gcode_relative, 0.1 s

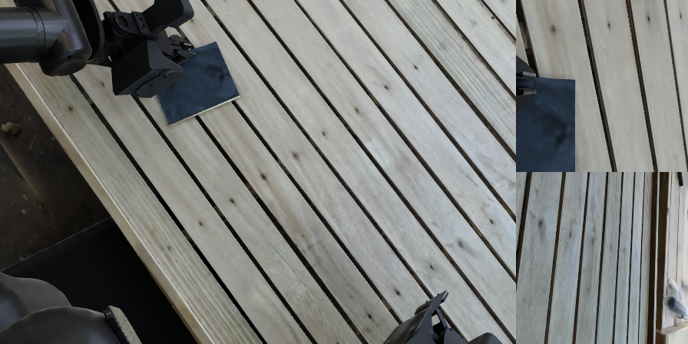R 465 -213 128, 80 15 -58, 17 -99 -3, 105. L 340 433 25, 54 -11 -84, -20 -98 0, 9. Camera 217 13 1185, 9 14 -99, 83 -56 0

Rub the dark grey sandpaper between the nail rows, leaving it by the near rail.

T2 G91 G1 X-0.9 Y13.8 Z0.0 A-0.1 B-0.1 C0.4 S0.0
